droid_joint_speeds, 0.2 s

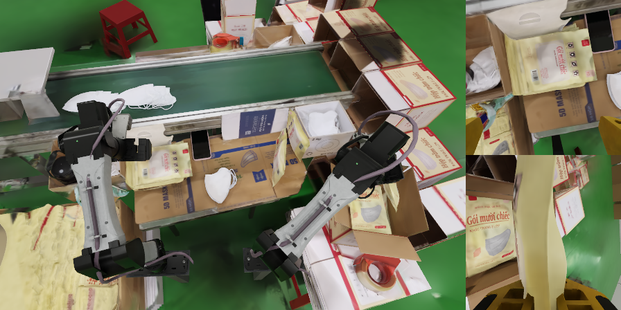R joints -51 70 95 -69 20 -55, 144 -462 369, 18 -74 -65, -14 -67 73, 8. L joints 13 77 97 -83 5 12, 276 250 309, 47 2 -88, 0 -100 -2, 94. Camera -134 -38 957, 51 -3 -86, -4 -100 1

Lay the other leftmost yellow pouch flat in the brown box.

[-0.30, -0.06, -0.20, 0.29, -0.09, -0.30, 1.00, 0.00, 0.00, 0.00, 0.00, 0.00, 0.00, 0.00]
